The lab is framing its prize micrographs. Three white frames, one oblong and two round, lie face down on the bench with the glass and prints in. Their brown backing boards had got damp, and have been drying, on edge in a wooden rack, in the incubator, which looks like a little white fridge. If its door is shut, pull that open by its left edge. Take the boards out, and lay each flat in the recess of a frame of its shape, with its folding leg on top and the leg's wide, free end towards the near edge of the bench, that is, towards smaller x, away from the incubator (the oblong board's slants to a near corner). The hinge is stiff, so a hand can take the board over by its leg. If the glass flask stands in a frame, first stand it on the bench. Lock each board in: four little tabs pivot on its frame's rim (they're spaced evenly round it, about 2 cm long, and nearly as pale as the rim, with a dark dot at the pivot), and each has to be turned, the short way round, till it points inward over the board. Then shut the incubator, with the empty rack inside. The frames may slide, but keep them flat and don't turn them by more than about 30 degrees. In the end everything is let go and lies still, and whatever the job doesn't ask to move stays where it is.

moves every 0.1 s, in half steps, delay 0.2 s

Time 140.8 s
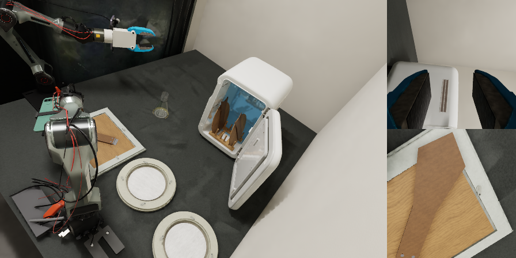C544 R428712397490599512476486596023 L488636521596498530494401511049

R499506503
R501506502
R503506501
R506506501
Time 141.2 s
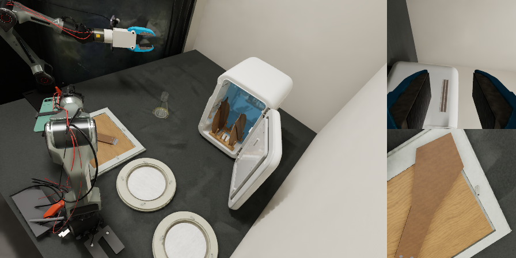C544 R428712397489599513476485596023 L488636521596498530494401511049

R508506502
R511504502
R514504500499494498500
R517504501499488498500
R518504498501474497500
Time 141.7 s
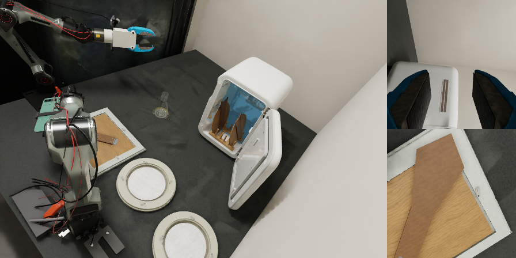C544 R428712397489599513476485596023 L488636521596498530494401511049

R521504496500464496500
R521506496500456496500
R520506494500454496500
R518504495498452497500
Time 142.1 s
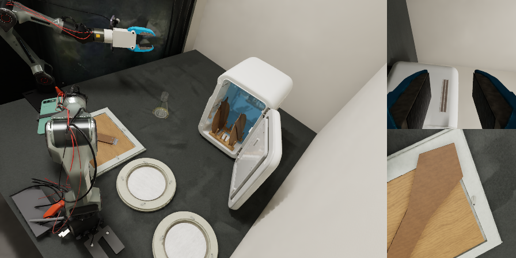C544 R429712398486598512463483591023 L488636521596498530494401511049

R518504495497452495500
R518504498497458495500
R517504501498462497500
R518504505498476497500
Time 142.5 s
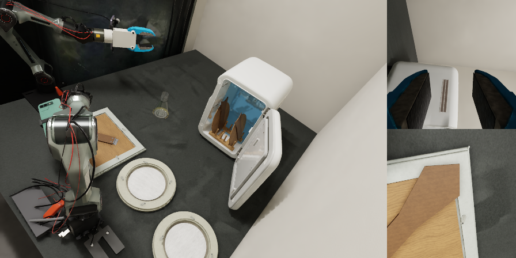C544 R430712397484598509440483578023 L488636521596498530494401511049

R517504508500488496500
R516504511
R516504514
R515504516
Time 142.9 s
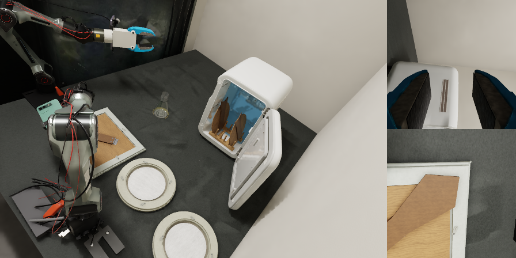C544 R430712397483598506431484570023 L488636521596498530494401511049

R515504516
R517504515
R518504517
R517504520
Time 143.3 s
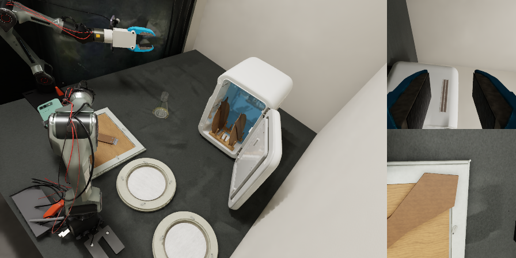C544 R431712398483598505431484570023 L488636521596498530494401511049

R517504520
R515504516
R515504512
R514504510
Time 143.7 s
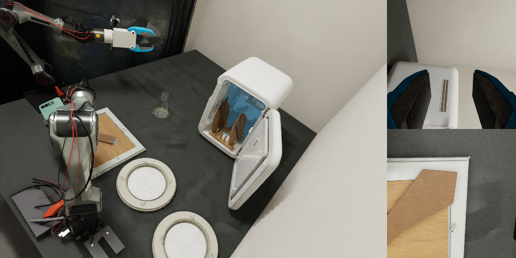C544 R431712400483598505431485570023 L488636521596498530494401511049

R514504510
R515502509
R515500505
R510496501
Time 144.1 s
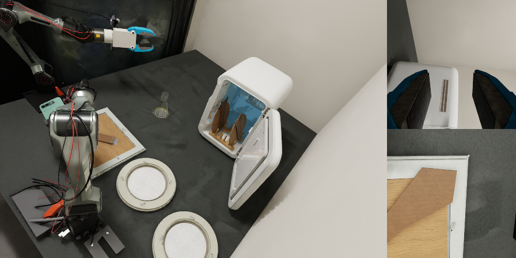C544 R432712400484599506430485570023 L488636521596498530494401511049

R503490498
R500482500
R498472504498506501500
R492468514497518499500
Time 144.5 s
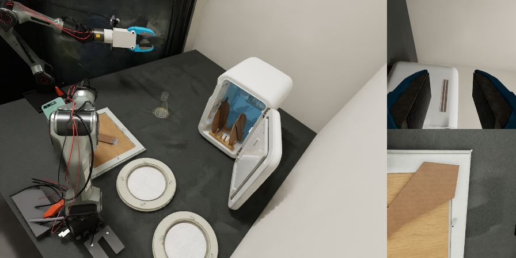C544 R434712401486599506430485570023 L488636521596498530494401511049

R492468521496528498500
R489476531496540498500
R486482535495546496500
R483488537495548496500
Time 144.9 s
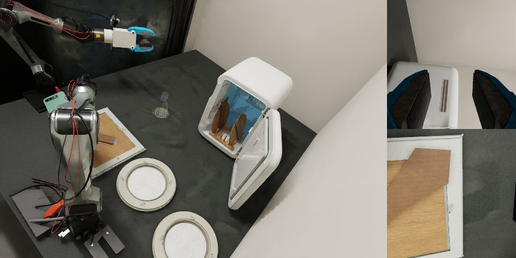C544 R434708406488599508436486576023 L488636521596498530494401511049

R483488537496550498500
R483488537496550498500
R484488538497552499500
R482488540498552501500
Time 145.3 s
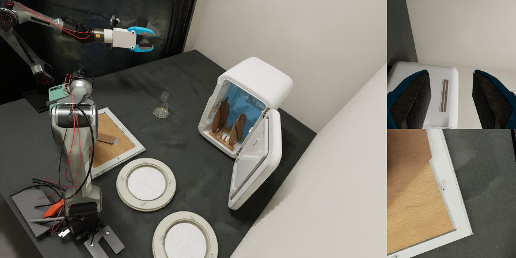C544 R433707414492599509458488590023 L488636521596498530494401511049

R484488538498552501500
R482488540498550501500
R481488538499550503500
R482490535498550504500
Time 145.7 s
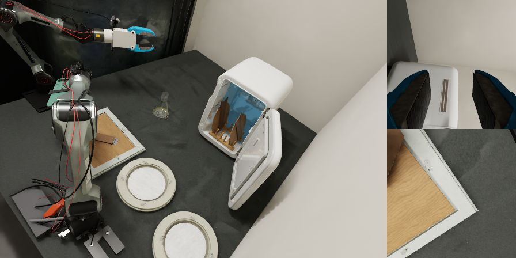C544 R431707422496599510485489598023 L488636521596498530494401511049

R482490535499550506500
R482490535499552506500
R484490534499550506500
R486490519499534503500
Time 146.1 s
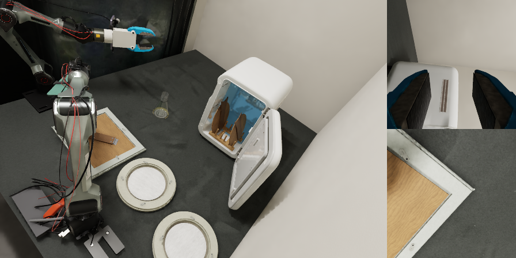C544 R430707429498599511509489599023 L488636521596498530494401511049

R486492516500532504500
R485492514500530504500
R483490518500530504500
R484490512500522504500
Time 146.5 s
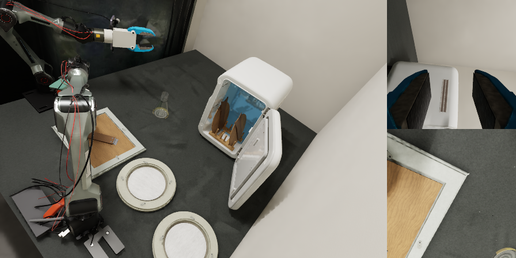C544 R429707434500599512533489594023 L488636521596498530494401511049

R485490510500518504500
R485490507500518504500
R485490510500520504500
R486490511500520504500
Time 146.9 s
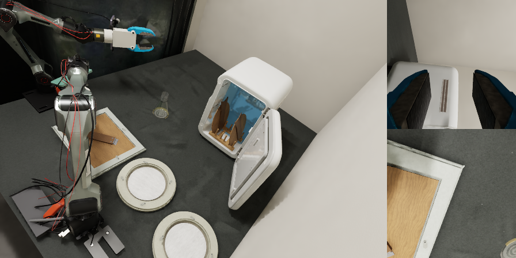C544 R429707438500599513545489589023 L488636521596498530494401511049

R486490511500520504500
R486490504500514504500
R486490497499508503500
R487490494
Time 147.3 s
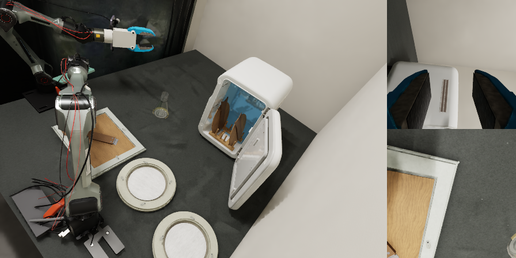C544 R428707441500599513554489584023 L488636521596498530494401511049

R489490493
R487490491
R487490491
R490490492
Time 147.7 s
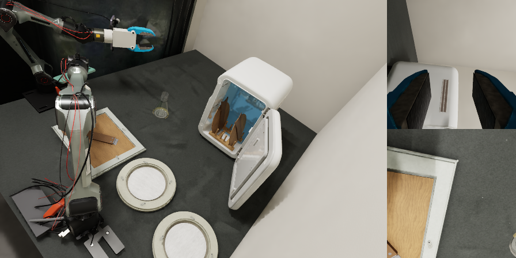C544 R428707441500599513555489582023 L488636521596498530494401511049

R494492494
R498492497
R499492498
R497492499
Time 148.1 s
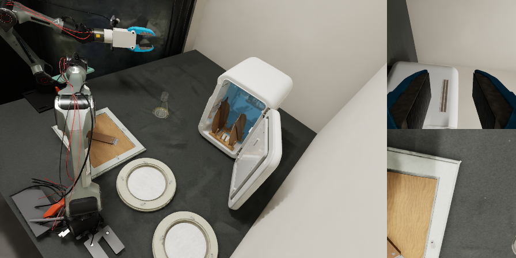C544 R427707440500599513556489582023 L488636521596498530494401511049

R498494501
R498496501
hold
hold
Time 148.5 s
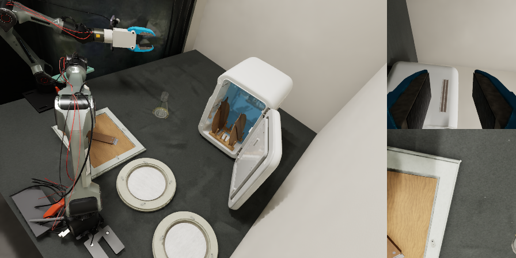C544 R427706440500599513556489582023 L488636521596498530494401511049

hold
R497500514502516503500
R495500529502532506500
R492504540503542508500
R495512541503542508500
R502520525498530504500
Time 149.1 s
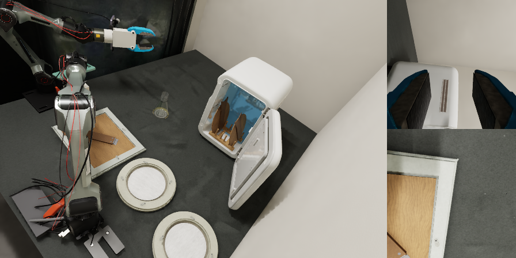C544 R425704443498599515564490576023 L488636521596498530494401511049

R505528518497522502500
R502530515497516499500
R505532511497512499500
R504528510497508499500
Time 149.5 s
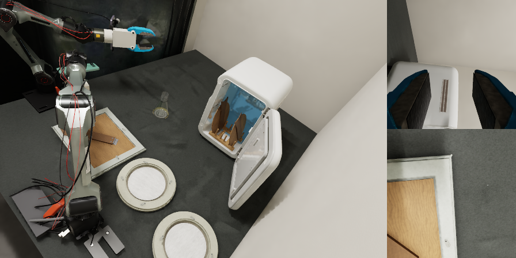C544 R424705447498599515576492564023 L488636521596498530494401511049

R504526510
R503528508497502499500
R503530508
R502528506
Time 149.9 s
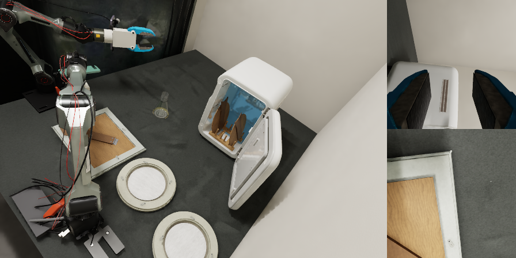C544 R425707447498599514579493561023 L488636521596498530494401511049

R502522506
R502518506
R502518503
R502518503
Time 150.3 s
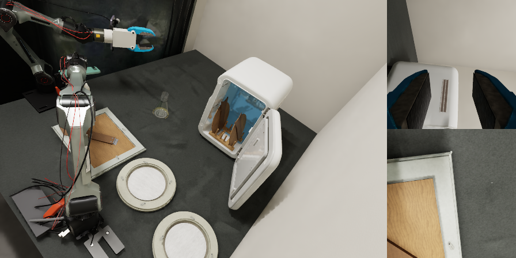C544 R425709448498599513579493561023 L488636521596498530494401511049

R504516502
R504512500
R504508500
R503502501
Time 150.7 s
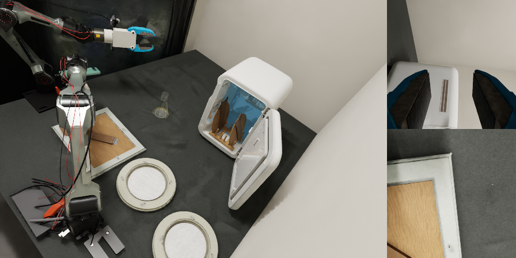C544 R425710448499599513579493561023 L488636521596498530494401511049

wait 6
R504506502
R508512505
R506512506
R504510502
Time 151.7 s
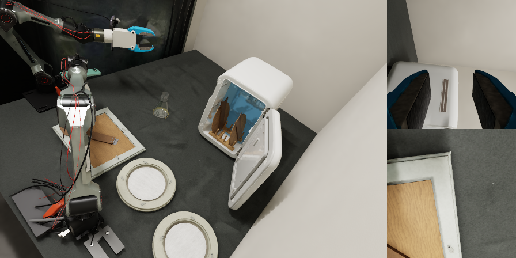C544 R425711448499599513579493561023 L488636521596498530494401511049

R503508498
R502506496
R503506493
R505506490
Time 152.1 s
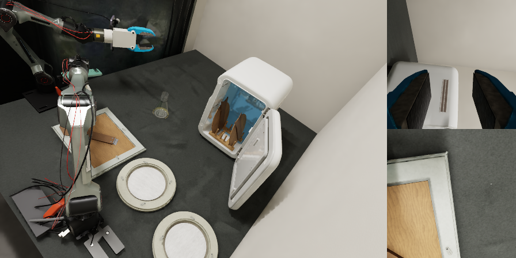C544 R426712449499599514580493560023 L488636521596498530494401511049

R509506487
R509506485
R510506482496498498500
R510506479495496496500
R511508476493492497500
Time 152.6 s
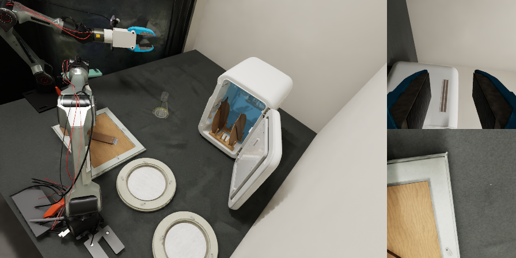C544 R426712449498599515579492560023 L488636521596498530494401511049

R510508475493488497500
R510506475493484497500
R511506476495482496500
R512508478495484496500
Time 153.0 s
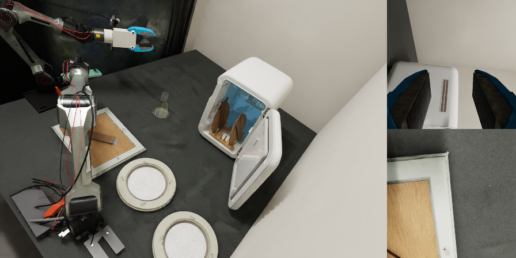C544 R427712448498599515577492564023 L488636521596498530494401511049

R512508478496486498500
R516508480494492499500
R519508481494496499500
R519508481493498497500
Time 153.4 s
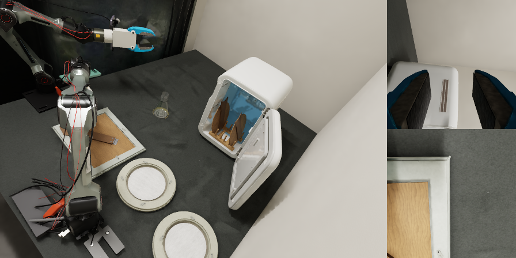C544 R427712447497599515571491570023 L488636521596498530494401511049

R520508483495498496500
R520506483495498496500
R523506483
R521506484
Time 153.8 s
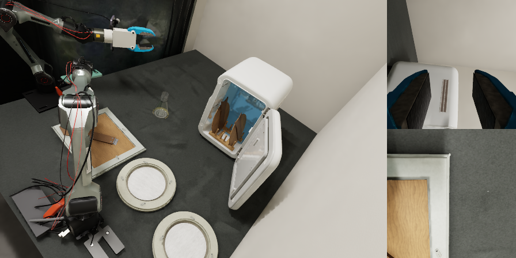C544 R428712446497599515571492570023 L488636521596498530494401511049

R522506486
R522506486
R522506486
R520506487
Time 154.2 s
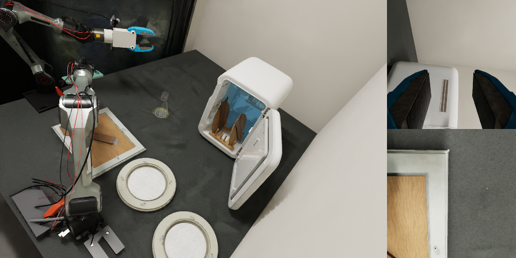C544 R430712445497599514570492571023 L488636521596498530494401511049

R516506488
R514506489
R512506490
R510504486
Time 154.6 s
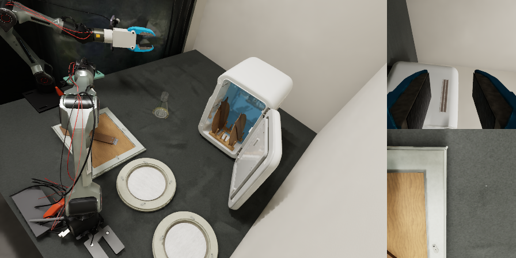C544 R431712445497599514570492571023 L488636521596498530494401511049

R509502485
R508498486
R507494489
R510486489497502499500
R512476490497504499500
R523470492498516504500
R530462495498526508500
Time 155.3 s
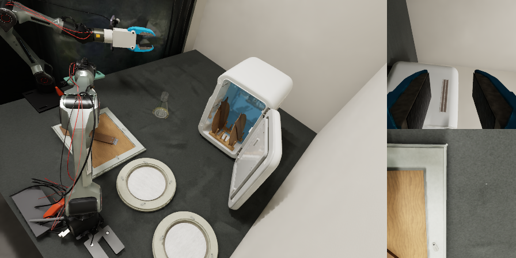C544 R432712444497599513571493570023 L488636521596498530494401511049

R540460503500538512500
R544466503501546513500
R545472500501548516500
R545476500501550516500
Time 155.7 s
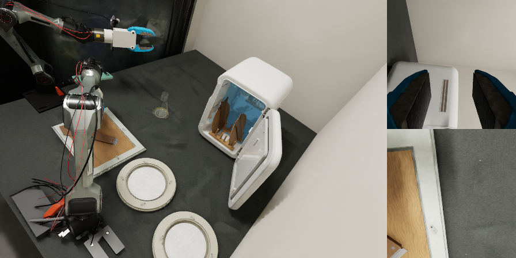C544 R439709443497599511580496560023 L488636521596498530494401511049

R542476507502550518500
R541474509503550517500
R541474509503550517500
R540476510505550518500
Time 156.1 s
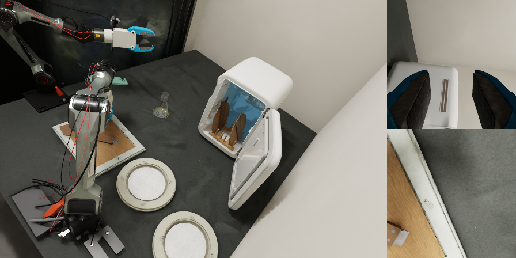C544 R448708442493599511593503537023 L488636521596498530494401511049

R541476512505550518500
R541478512505550518500
R542478511506550517500
R542478511506550517500
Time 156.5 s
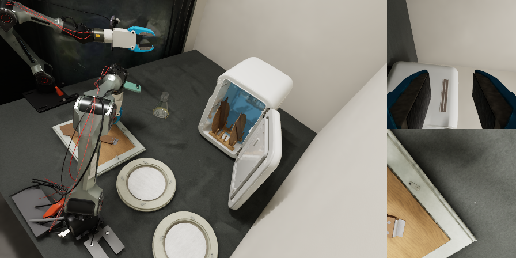C544 R457707442488599513599510510023 L488636521596498530494401511049

R544478513506550517500
R544478513505550518500
R542478514505550518500
R539478513503546517500
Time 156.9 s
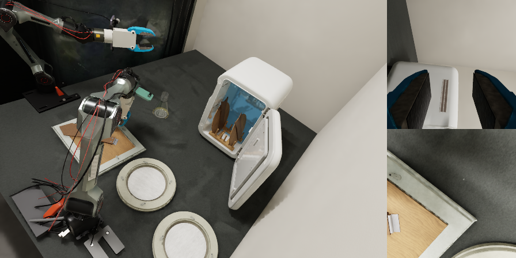C544 R465707442485597516597518483023 L488636521596498530494401511049

R525478513506534513500
R520482513506528510500
R515486512506526510500
R515488512505524508500
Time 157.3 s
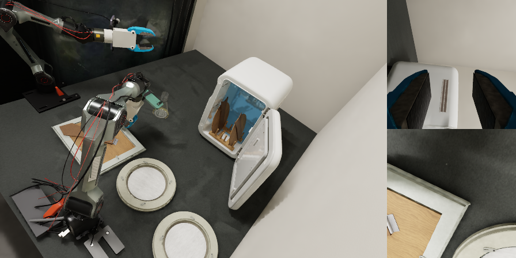C544 R473706442482596520589524462023 L488636521596498530494401511049

R510486512504520507500
R504488514506514506500
R499494513505510504500
R498498511505508504500
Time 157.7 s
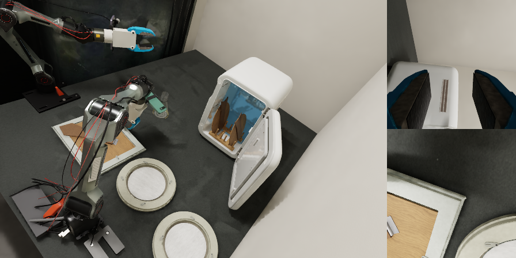C544 R476707442481596522584527453023 L488636521596498530494401511049

R498500511505508504500
R498498511505506504500
R498494511505506504500
R496492512504504502500
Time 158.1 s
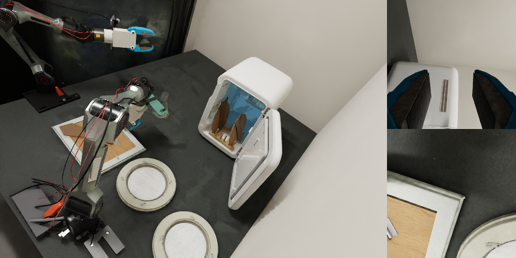C544 R477709442481596522582528450023 L488636521596498530494401511049

R496490512
R493490511
R495490510
R495490510
R495492510
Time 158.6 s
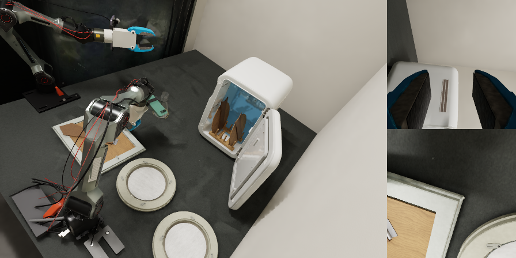C544 R477709442481595523581528449023 L488636521596498530494401511049

R495492508
R497494507
R498496504
R499496503
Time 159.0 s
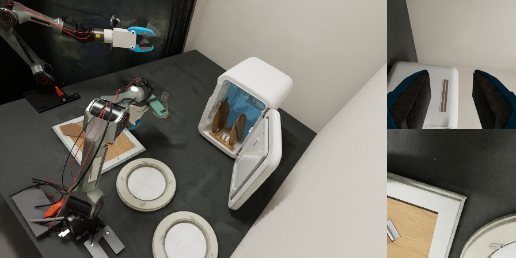C544 R477708443481595524581529449023 L488636521596498530494401511049

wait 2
R499506498
R499512498
R499518498
R498520494
R499518491
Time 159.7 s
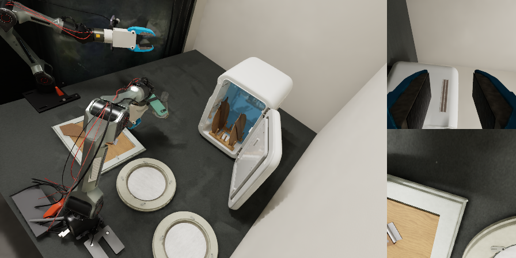C544 R477708444481595526580530449023 L488636521596498530494401511049

R499514491
R499514491
R499512491
R499514491
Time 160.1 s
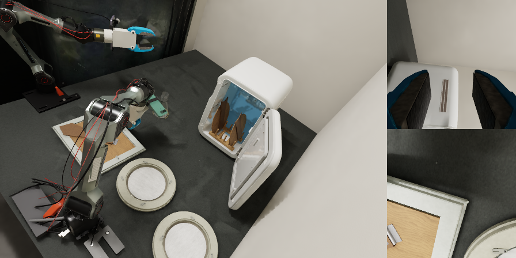C544 R477709445481595526580530448023 L488636521596498530494401511049

R499512491
R500508496
R501506497
hold
hold
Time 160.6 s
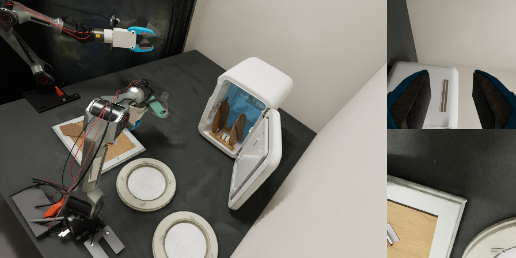C544 R477710444481595525580530449023 L488636521596498530494401511049

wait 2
R496508500
R494514502
R496512500
R496506500
R497506499
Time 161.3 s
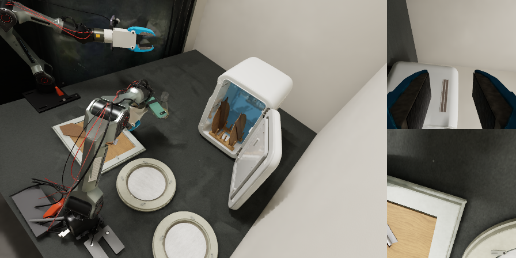C544 R477711444481595525580530448023 L488636521596498530494401511049

R497506499
R497506495
R495506492
R493506488
R490506485
R491506482498502501500
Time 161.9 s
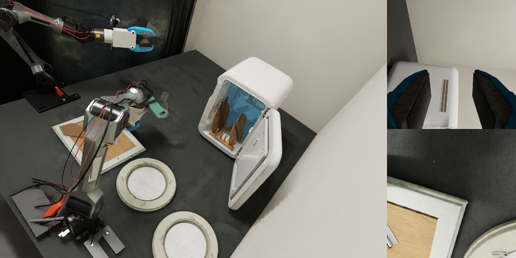C544 R476711444481595526580530448023 L488636521596498530494401511050

R490506480
R489508476497510502500
R488508474495516503500
R488508474495522503500
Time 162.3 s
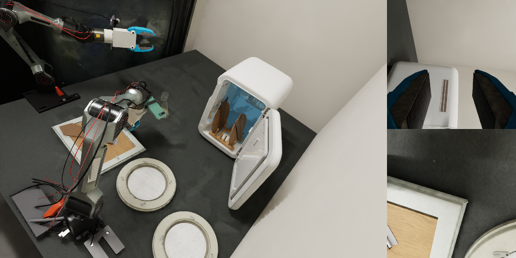C544 R476711444482594528580531448023 L488636521596498530494401511050

R491508475494522502500
R491508475494520502500
R489508476494518502500
R488508477494510502500
